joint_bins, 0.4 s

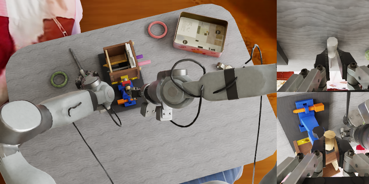R joints -143 -50 92 115 -25 -4 -41, 470 -4 186, 42 38 -82, 0 91 42, 17. L joints 153 73 -73 -79 31 19 44, 644 148 42, 66 16 -74, -23 97 0, 13. Camera 106 63 1254, 31 -9 -95, -26 -97 0

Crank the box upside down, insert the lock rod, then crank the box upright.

128 128 128 128 128 128 128 24 118 124 128 118 127 126 132 15
